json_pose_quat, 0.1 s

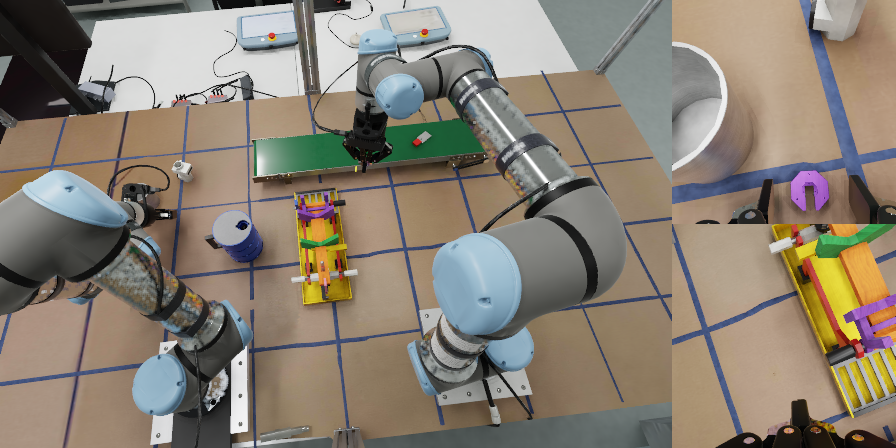R 472 -130 258, -23 9 -97, 34 94 0, 0. L 537 519 18, 49 -8 -87, -15 -99 0, 53. Camera -36 -11 1019, 42 -3 -91, -11 -99 -2
{"right": {"position": [0.472, -0.130, 0.258], "rotation": [0.120, -0.172, -0.978, -0.023], "gripper": 0.000}, "left": {"position": [0.537, 0.519, 0.018], "rotation": [0.021, 0.963, -0.074, 0.257], "gripper": 0.053}}

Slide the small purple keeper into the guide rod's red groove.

{"right": {"rotation": [0.121, -0.172, -0.977, -0.023]}, "left": {"position": [0.539, 0.519, 0.019], "rotation": [0.020, 0.963, -0.074, 0.257], "gripper": 0.050}}
